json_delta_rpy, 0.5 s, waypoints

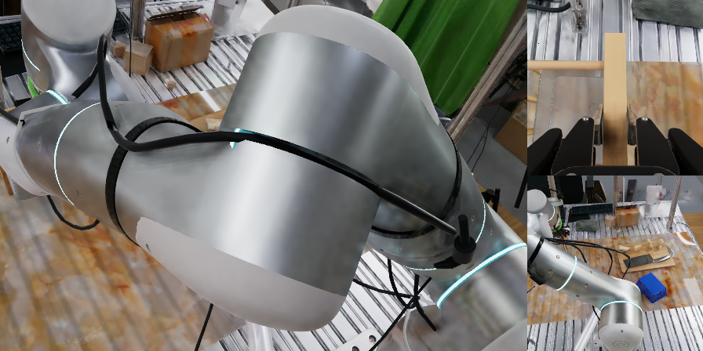R 717 267 127, 51 -9 -85, 1 -99 11, 22. Camera -22 478 804, 47 -54 -70, -55 -80 24

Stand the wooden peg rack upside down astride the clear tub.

{"arm": {"position": {"x": -2.4, "y": -12.3, "z": -28.8}, "rotation": {"roll": 6.0, "pitch": 0.6, "yaw": -0.4}, "grip": 0.45}}
